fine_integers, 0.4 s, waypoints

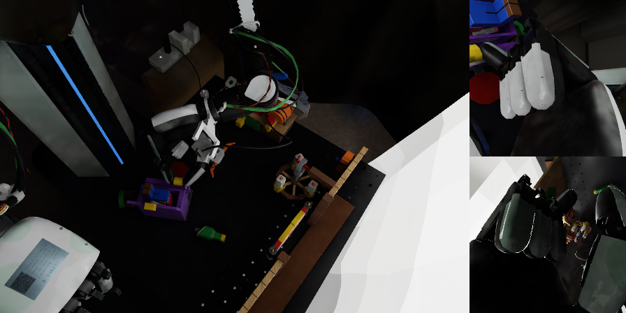R 429 -281 215, -1 42 -91, -100 -2 0, 24, tips 38 96 70, 40 47 74, 24 75 5, 40 72 -8, 55 71 -20. L 381 -68 79, 29 -54 -79, -88 -48 1, 16, tips 18 -93 79, 18 -50 81, 14 -73 18, 31 -74 7, 48 -74 -3. Camera 628 -214 665, -28 38 -88, 80 59 0
42935,-28059,21549,-20046,19597,4375,2394,3832,9646,6954,3956,4740,7415,2410,7472,543,3991,7212,-776,5520,7050,-1956,38089,-6797,7935,23212,-13681,7815,1610,1840,-9298,7926,1771,-4972,8053,1428,-7321,1781,3090,-7353,743,4777,-7364,-283

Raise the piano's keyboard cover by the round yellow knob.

42935,-28058,21549,-20036,19592,4377,2813,3831,9627,6952,3955,4751,7412,2409,7472,542,3991,7212,-776,5518,7050,-1959,38105,-6905,7931,23214,-13681,7813,3054,1801,-9602,8010,1765,-4693,8152,1422,-7321,1770,3088,-7353,739,4775,-7364,-285
